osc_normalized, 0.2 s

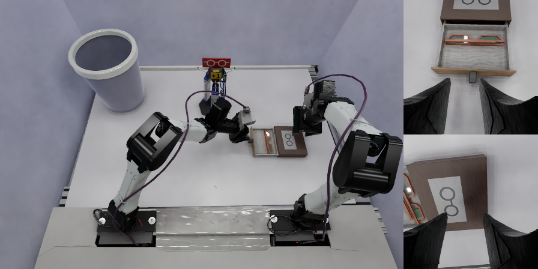R 325 -360 84, 33 -3 -94, -9 -100 0, 49. L 330 -154 64, 6 -93 -36, -100 -5 -3, 37. Camera -112 42 851, 49 0 -87, -1 -100 0

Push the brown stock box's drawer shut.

[0.000, 0.000, 0.000, 0.000, 0.000, 0.000, -0.16, -0.007, -0.021, -0.010, 0.005, 0.015, -0.050, 0.15]
